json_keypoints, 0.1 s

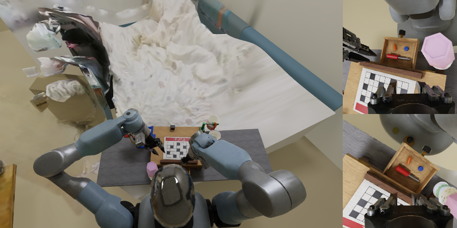R 273 -72 263, 10 25 -96, -51 84 16, 29. L 324 52 290, -18 -39 -90, -14 92 -37, 40. Camera -92 0 1296, 56 -2 -83, -5 -100 -2
{"right": {"points": [260.7, -101.7, 379.2, 285.4, -92.8, 259.6, 260.6, -51.8, 267.4]}, "left": {"points": [345.9, 99.5, 398.0, 320.0, 79.5, 278.8, 328.2, 24.9, 301.0]}}

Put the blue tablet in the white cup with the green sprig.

{"right": {"points": [239.1, -53.1, 347.3, 254.9, -60.1, 226.1, 231.6, -17.9, 230.3]}, "left": {"points": [346.1, 99.1, 398.5, 320.2, 79.2, 279.1, 328.5, 23.9, 301.8]}}
